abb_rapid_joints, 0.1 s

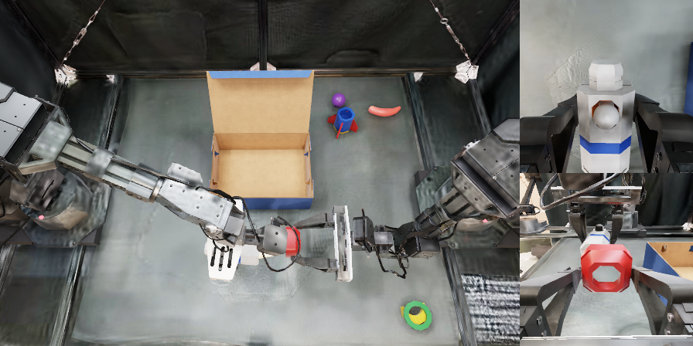R joints 32 25 59 33 -85 -3, -106 -72 104, 2 100 -2, 100 -2 0, 55. L joints -16 19 5 -1 67 -12, -119 73 91, -1 3 -100, 100 -7 -2, 48. Camera -295 -15 828, 43 2 -90, 1 -100 -2
T_ROB_R: MoveAbsJ [31.7,24.5,59.5,32.8,-85.0,-3.0], vmax, fine, tool0;
T_ROB_R: g_MoveTo 54.9;
T_ROB_L: MoveAbsJ [-15.9,18.7,5.4,-0.8,66.6,-12.4], vmax, fine, tool0;
T_ROB_L: g_MoveTo 47.6;

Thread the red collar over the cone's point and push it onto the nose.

T_ROB_R: MoveAbsJ [32.8,26.5,57.8,32.9,-86.1,-2.6], vmax, fine, tool0;
T_ROB_R: g_MoveTo 44.3;
T_ROB_L: MoveAbsJ [-16.3,18.3,5.6,-1.1,66.1,-14.1], vmax, fine, tool0;
T_ROB_L: g_MoveTo 33.3;
